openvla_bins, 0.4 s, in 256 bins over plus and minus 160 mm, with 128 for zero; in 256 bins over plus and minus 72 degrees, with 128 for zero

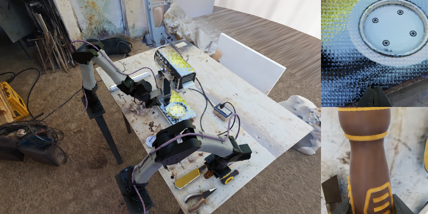R 246 307 788, -4 66 75, 53 65 -54, 29. L -7 -19 1022, 74 34 58, 14 77 -62, 0. Camera 841, 0 -65 -76

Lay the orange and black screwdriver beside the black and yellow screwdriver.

128 136 138 128 128 128 0 128 128 128 128 128 128 0
